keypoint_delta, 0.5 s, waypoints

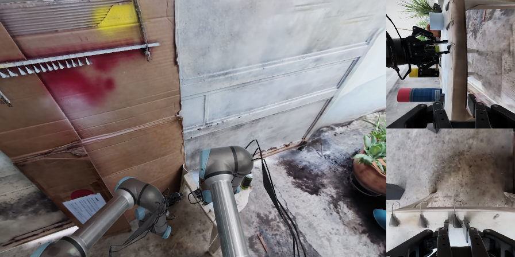R 83 1343 540, 3 98 -17, -53 16 83, 28. L -89 1330 574, 80 34 50, -29 94 -19, 46. Camera 1371, 0 73 68, 100 0 0

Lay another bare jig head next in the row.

R500493501498501503503499496 L509499493502495501499503498
